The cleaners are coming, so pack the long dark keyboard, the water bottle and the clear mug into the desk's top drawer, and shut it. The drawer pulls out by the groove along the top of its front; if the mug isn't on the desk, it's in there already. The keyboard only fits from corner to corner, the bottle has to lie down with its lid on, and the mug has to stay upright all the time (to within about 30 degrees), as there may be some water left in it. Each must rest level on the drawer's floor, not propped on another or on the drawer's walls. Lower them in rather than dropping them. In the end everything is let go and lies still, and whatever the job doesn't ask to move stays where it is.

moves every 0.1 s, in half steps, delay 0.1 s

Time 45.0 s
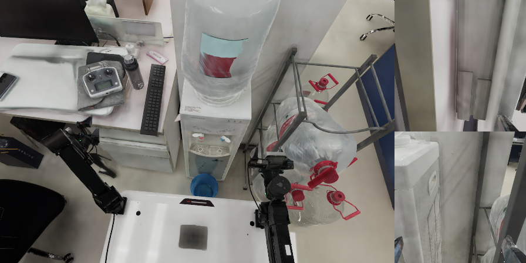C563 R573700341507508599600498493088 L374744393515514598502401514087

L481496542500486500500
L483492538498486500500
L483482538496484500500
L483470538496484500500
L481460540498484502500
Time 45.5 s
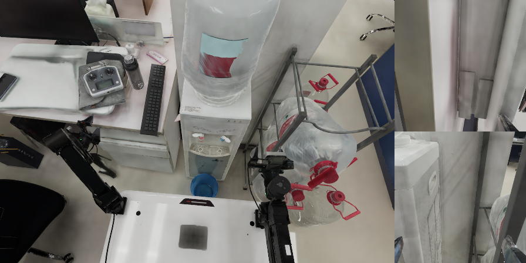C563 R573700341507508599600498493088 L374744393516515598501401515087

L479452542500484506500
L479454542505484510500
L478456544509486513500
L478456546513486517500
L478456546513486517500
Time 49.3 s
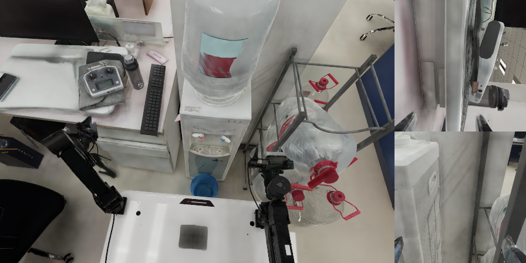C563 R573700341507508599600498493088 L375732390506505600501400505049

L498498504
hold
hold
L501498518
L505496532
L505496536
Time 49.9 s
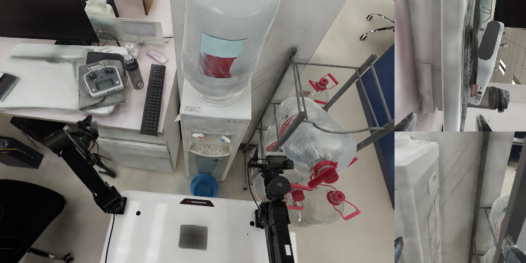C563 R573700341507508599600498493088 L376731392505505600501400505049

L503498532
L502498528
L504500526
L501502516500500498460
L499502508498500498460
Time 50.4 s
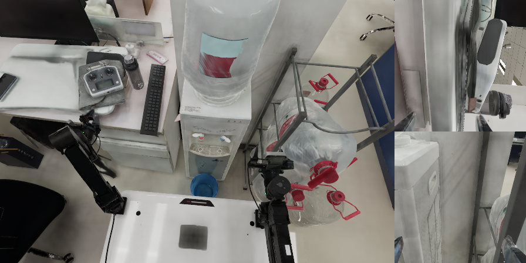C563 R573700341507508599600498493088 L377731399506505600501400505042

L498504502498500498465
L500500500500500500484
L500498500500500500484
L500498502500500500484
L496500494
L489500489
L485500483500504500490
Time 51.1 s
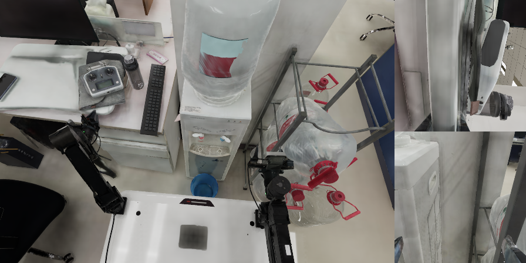C563 R573700341507508599600498493088 L377731399506506600501400506018

L482500477
L484500479
L487498483500502500490
L489498485
L489500483
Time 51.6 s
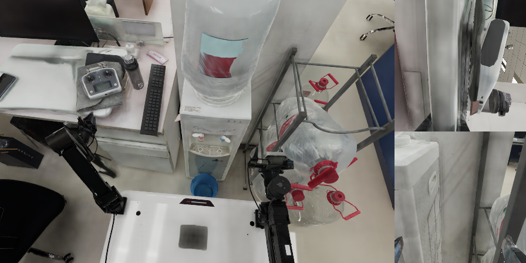C563 R573700341507508599600498493088 L374731396509506599501400506018

L489500483500502500490
L489498483
L491498487
L495498492
L498498494
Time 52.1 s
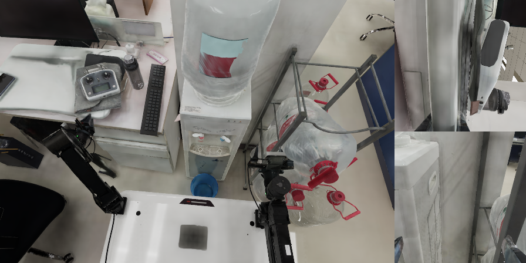C563 R573700341507508599600498493088 L372731394510506599501400506018

L498500494
L498498494
L498498496
L498500496
L498498496
L498498496500500500529
L498498496500500500529
L494500478500500500523
L495500462498500500505
L486524457494500502500
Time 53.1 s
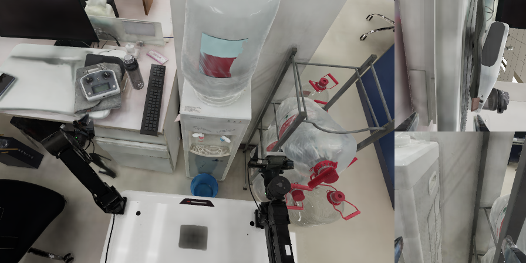C563 R573700341507508599600498493088 L371732389509507599499400507046

L487542469492500505500
L495540482494502502500
L500538494494502502500
L500538502
L500540502494500502500
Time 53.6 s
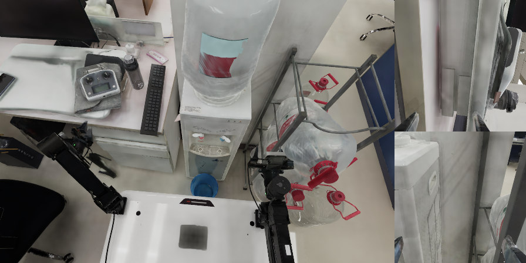C563 R573700341507508599600498493088 L369739385508511599500401511046

L500534502
L498522504
L500522504496500502500
L500518504
L500522502
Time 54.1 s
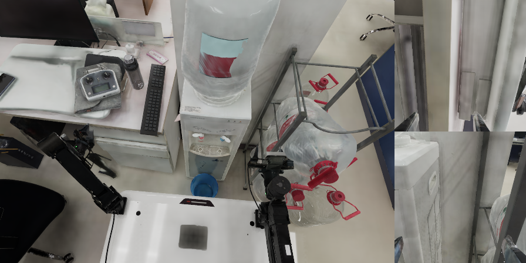C563 R573700341507508599600498493088 L368744385509513599501401513046

L500524502496500500500
L500522502
L500518502
L500512502
L500506502
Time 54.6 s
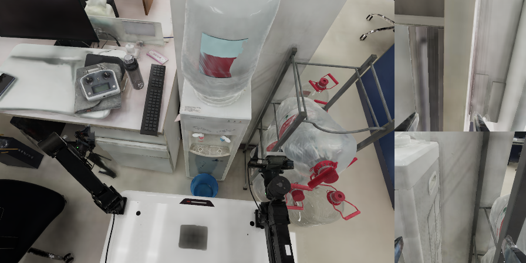C563 R573700341507508599600498493088 L368748385509515599501401515046

L500506502
L502506502
L502504502
hold
hold
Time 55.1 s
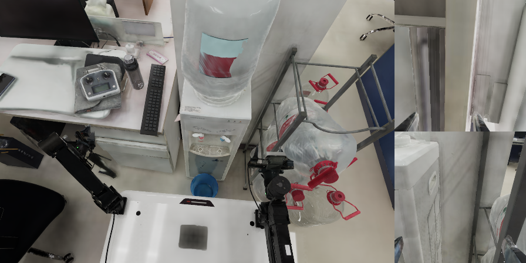C563 R573700341507508599600498493088 L368749385509515598501401515046

hold
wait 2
L504500522
L506498544
L508500549
L505502542500498496500
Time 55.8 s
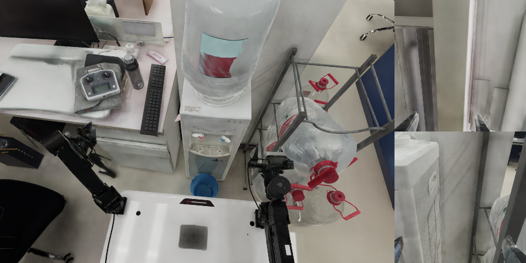C563 R573700341507508599600498493088 L369748391509514599503401514046

L503502536
L503502534
L502504522
L499502508
L499498506
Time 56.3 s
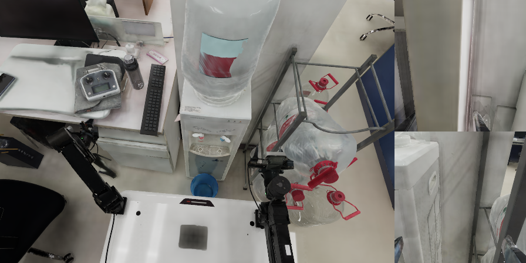C563 R573700341507508599600498493088 L370748397509514599503401514046

L500488504
L500476504
L500466504498500498500
L500462506
L500464504
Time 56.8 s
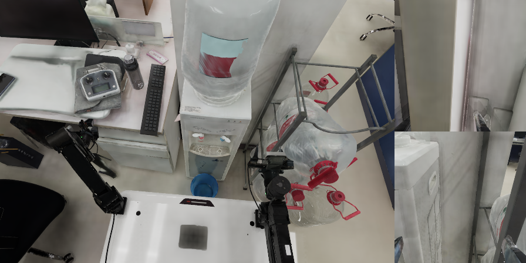C563 R573700341507508599600498493088 L370748397507519598499402519047

L502464506506506505500
L502464506509506507500
L502464506511506507500
L502464506513506507500
L502464506513506507500
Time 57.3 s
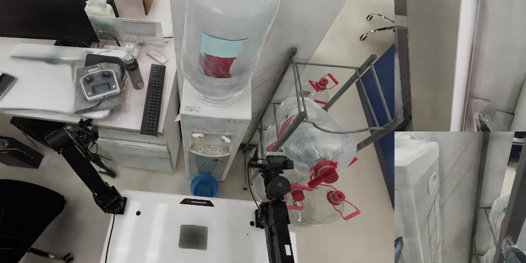C563 R573700341507508599600498493088 L370748397506521597498402521048

L502464506513506507500
L504466506510506505500
L504468506510506505500
L505472508510506505500
L505472508510506505500
L505474508510506505500
L504478502508506505500
L503482494508506505505
L503484486508506505500
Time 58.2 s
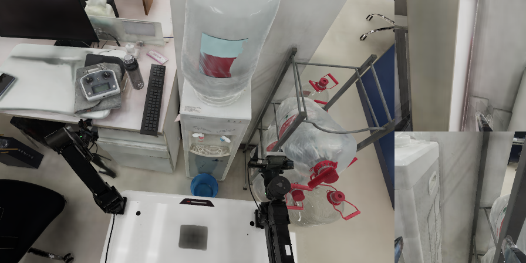C563 R573700341507508599600498493088 L370747396507521598498402521050

L500484480508506505500
L500484472508506505500
L499484466509504507500
L498484456507504507500
L496484452507504507500
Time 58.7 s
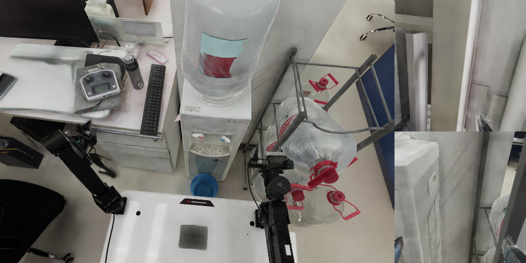C563 R573700341507508599600498493088 L368747388507520598497402520050

L498486452505506508500
L498486456505506508500
L499486466505506508500
L500486474504506506500
L500486478504506506500
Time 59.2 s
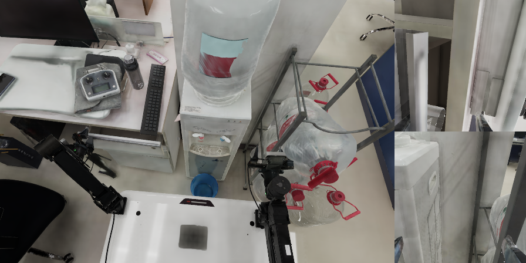C563 R573700341507508599600498493088 L367747379507521598497402521050

L502486480504506506500
L502488482504506506500
L503488484504506506500
L503486488504506506500
L503490488504506506539
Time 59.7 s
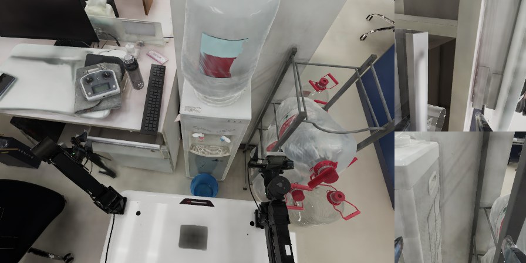C563 R573700341507508599600498493088 L367747375507521598498402521050

L503494488504506506539
L499504490502502502524
L495524490494494495500
L495528490492492495500
L495528492492492495500
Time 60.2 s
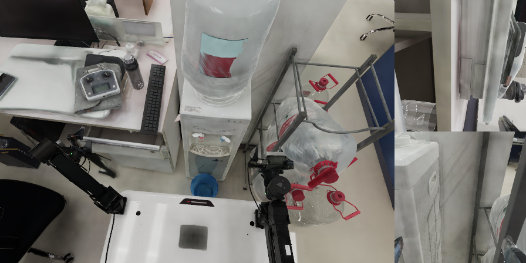C563 R573700341507508599600498493088 L367742375511515598504401514089

L493528493492492495500
L493528493492492495500
L495526492492492495500
L493526493492492495500
L494524495491492493500
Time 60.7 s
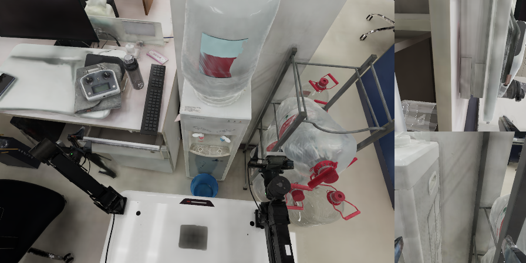C563 R573700341507508599600498493088 L367742375512514598505401514089

L494522495491492493500
L494522495491492491500
L498522496491494491500
L504520500493498489500
L506514500495500490500
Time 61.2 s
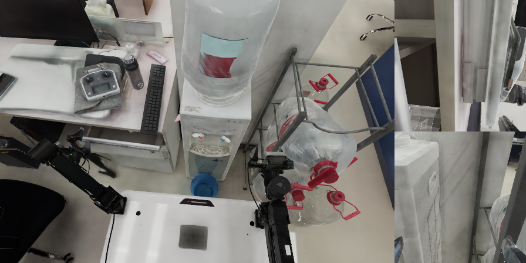C563 R573700341507508599600498493088 L366743374508516598505401515089

L504510500498500494500
L504504500
hold
hold
hold
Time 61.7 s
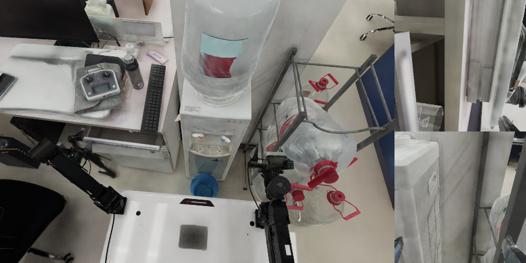C563 R573700341507508599600498493088 L366745374509517598502401517089

hold
L496498478494500500500
L492496456490500501500
L493506460482502503500
L500520478476504504500
L508536495466506505500
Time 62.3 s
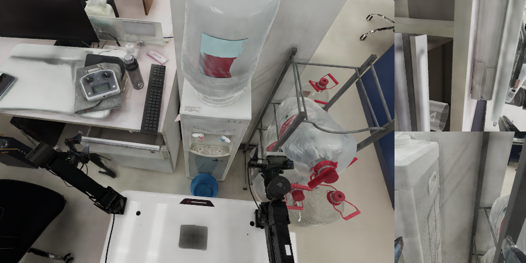C563 R573700341507508599600498493088 L365745368507525597502403525089

L504548506460504505500
L505554510456504506500
L505556510454502506500
L505554510454502506500
L505552508454502506500
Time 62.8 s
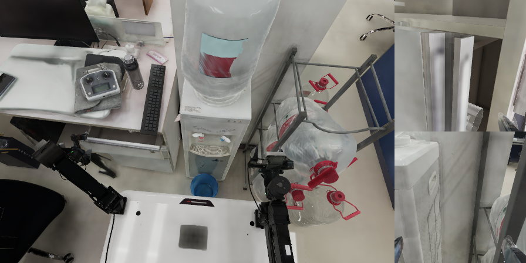C563 R573700341507508599600498493088 L366757369509557582507418557089

L502544504460502505500
L502538500464502505500
L501524486474502502500
L500514474480500502500
L497504468486500501500
